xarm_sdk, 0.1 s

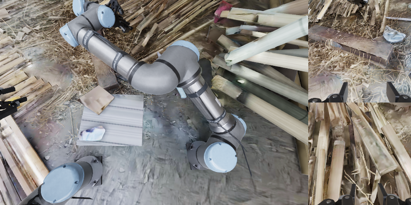R 813 21 173, 40 -66 -64, -90 -42 -13, 36. L 335 466 285, 62 -51 -60, -70 -70 -14, 60. Camera 75 -1 765, 33 -11 -94, -13 -99 7
right.set_servo_cartesian([813.5, 20.8, 173.2, -168.7, -49.3, -73.5])
right.set_gripper_position(348)
left.set_servo_cartesian([334.5, 466.0, 284.6, -167.3, -52.0, -55.2])
left.set_gripper_position(583)

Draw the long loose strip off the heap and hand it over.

right.set_servo_cartesian([818.7, 14.6, 155.1, -166.0, -56.3, -76.3])
left.set_servo_cartesian([334.5, 466.0, 284.5, -167.2, -52.1, -55.2])
left.set_gripper_position(584)
